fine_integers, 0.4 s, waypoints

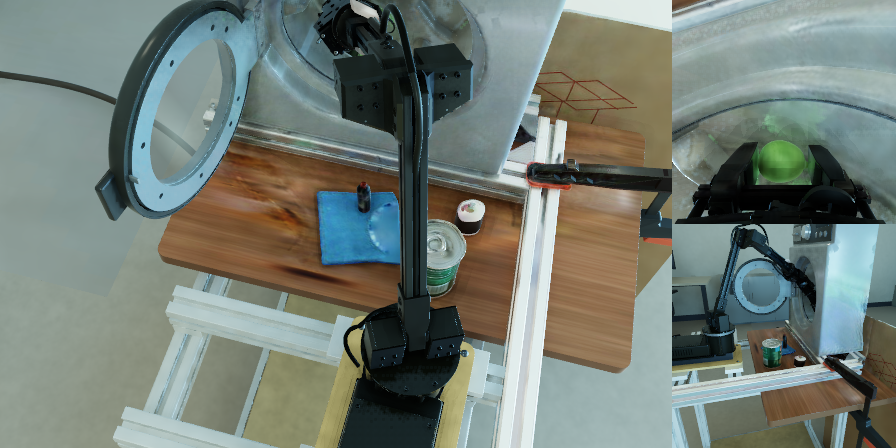R 391 141 130, 48 -14 -86, 24 97 -2, 39. Camera -293 1 861, 50 13 -86, 27 -96 1
39094,14113,12959,3104,26000,-1107,3935

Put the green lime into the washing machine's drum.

39656,13622,12571,3311,26061,-1089,4980
